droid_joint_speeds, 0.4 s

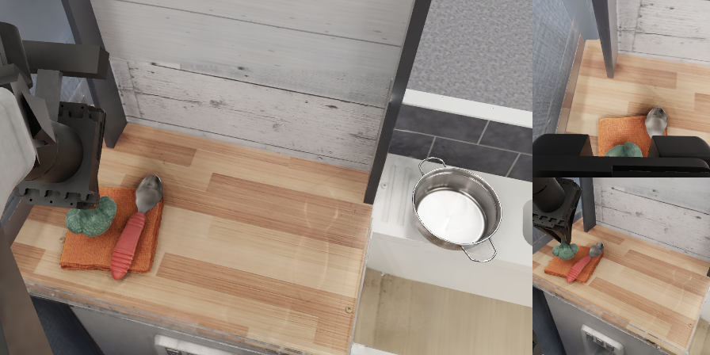R joints 33 83 50 -28 13 22, 270 149 62, 52 6 -85, 13 -99 1, 14. Camera -12 -128 603, 55 14 -82, 25 -97 0

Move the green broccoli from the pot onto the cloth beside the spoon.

[0.00, 0.00, -0.01, 0.01, 0.00, 0.00, 0.35]
